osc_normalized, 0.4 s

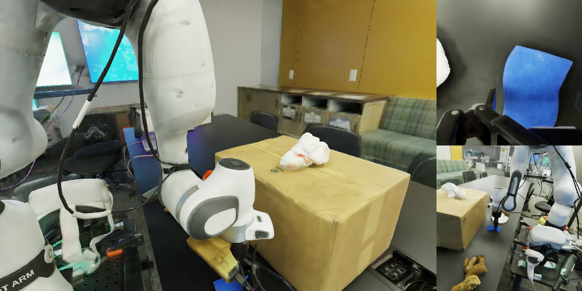R 420 -58 27, -1 1 -100, -34 94 1, 89. Camera 242 -427 560, 36 87 -35, 92 -39 -4

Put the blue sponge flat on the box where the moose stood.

[0.002, 0.001, 0.002, 0.000, 0.000, 0.000, -0.91]
